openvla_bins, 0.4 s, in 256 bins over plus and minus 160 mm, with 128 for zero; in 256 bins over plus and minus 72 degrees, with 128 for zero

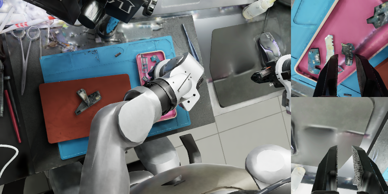R 274 -51 749, -32 6 94, -86 41 -32, 17. L 17 -35 736, -33 6 94, -62 74 -27, 21. Camera 702, 33 -6 -94

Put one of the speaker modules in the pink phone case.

128 128 128 128 128 128 49 132 127 115 128 128 128 61
